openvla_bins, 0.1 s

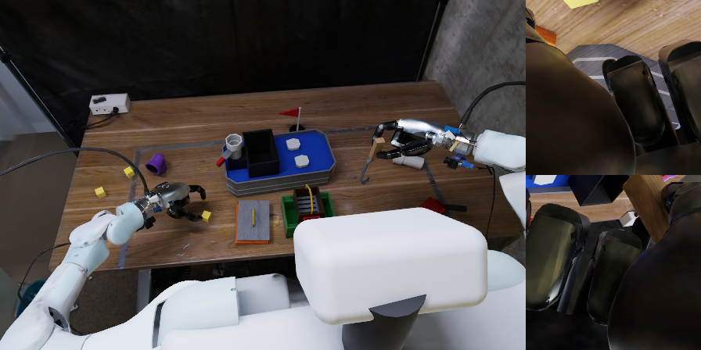R 286 -62 913, -90 38 22, 17 77 -61, 15, tips 38 -145 240, 38 -168 240, 32 -137 143, 51 -142 133, 63 -144 118. L -196 103 1120, 47 50 73, 2 -83 56, 60, tips -48 132 237, -49 203 237, -17 148 143, 1 155 132, 19 160 122. Camera 1039, 0 -59 -81

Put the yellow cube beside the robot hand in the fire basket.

128 128 128 128 128 128 0 128 128 128 128 128 128 128 128 128 128 128 128 128 128 128 128 132 129 126 128 136 171 128 128 128 128 128 128 128 128 128 128 128 128 128 128 128
